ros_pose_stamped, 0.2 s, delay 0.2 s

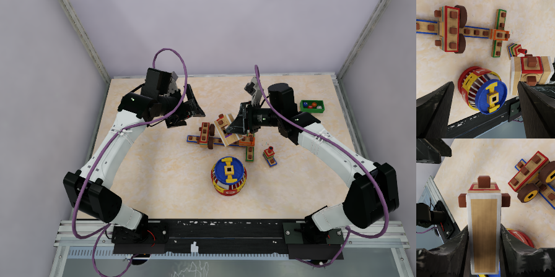R 302 -24 236, 31 86 -41, 58 -51 -63, 31. L 330 108 260, 50 -48 -72, 3 -83 56, 78. Camera -157 25 959, 50 4 -87, 1 -100 -4
right_pose: {position: {x: 0.3019, y: -0.0245, z: 0.2357}, orientation: {x: -0.817, y: -0.191, z: -0.297, w: 0.455}}
right_gripper: {position: 0.0310}
left_pose: {position: {x: 0.3300, y: 0.1083, z: 0.2597}, orientation: {x: 0.924, y: 0.089, z: 0.244, w: 0.281}}
left_gripper: {position: 0.0776}

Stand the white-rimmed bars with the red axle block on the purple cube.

right_pose: {position: {x: 0.3009, y: -0.0116, z: 0.2360}, orientation: {x: -0.800, y: -0.208, z: -0.296, w: 0.478}}
right_gripper: {position: 0.0176}
left_pose: {position: {x: 0.3239, y: 0.0375, z: 0.2639}, orientation: {x: 0.922, y: 0.120, z: 0.170, w: 0.326}}
left_gripper: {position: 0.0787}
